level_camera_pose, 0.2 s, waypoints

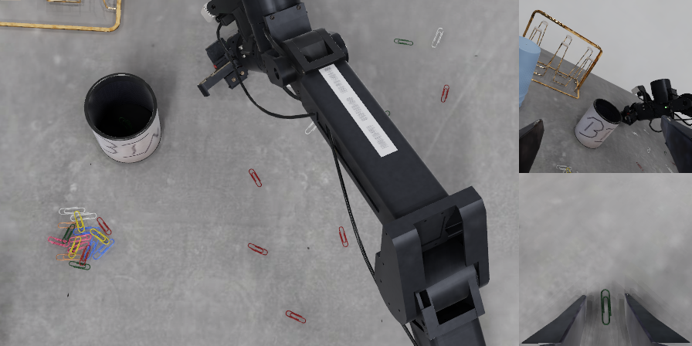R 16 856 414, -37 82 44, 76 -1 66, 29. L -257 647 66, 25 10 96, 81 -56 -15, 88. Camera 868, 6 96 27, 100 -6 0
R504714354463582544576499566029 L436662267525510596581444485088

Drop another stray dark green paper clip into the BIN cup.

R505717351465584541575500566004
